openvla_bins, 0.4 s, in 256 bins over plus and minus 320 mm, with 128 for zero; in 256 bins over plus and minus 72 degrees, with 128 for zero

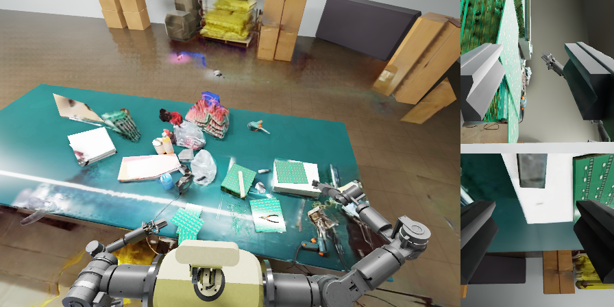R 589 195 1248, 15 -9 98, -97 -21 13, 54. L -389 404 1122, 87 -37 33, 2 -64 -77, 43. Camera 1236, 2 -64 -77

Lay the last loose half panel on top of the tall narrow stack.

128 128 128 128 128 128 184 113 126 113 128 128 128 152
